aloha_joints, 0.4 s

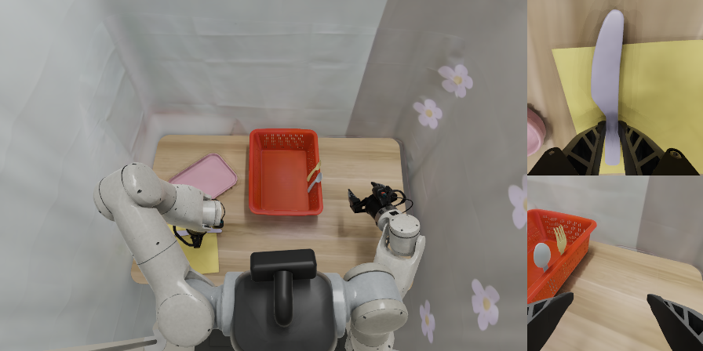R joints -114 -83 125 -135 -10 49 55, 357 -307 156, 80 20 -56, 25 -97 1, 82. L joints -31 -66 80 -121 -72 38 -4, 279 283 24, 0 29 -96, -100 0 0, 13. Camera -32 34 1228, 39 -1 -92, -6 -100 -1
[-0.536, -1.145, 1.396, -2.113, -1.257, 0.660, -0.063, 0.15, -1.988, -1.445, 2.190, -2.352, -0.170, 0.861, 0.956, 1.00]

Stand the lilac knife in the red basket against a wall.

[-0.578, -1.143, 1.403, -2.137, -1.257, 0.662, -0.082, 0.09, -1.988, -1.445, 2.190, -2.352, -0.170, 0.861, 0.956, 1.00]
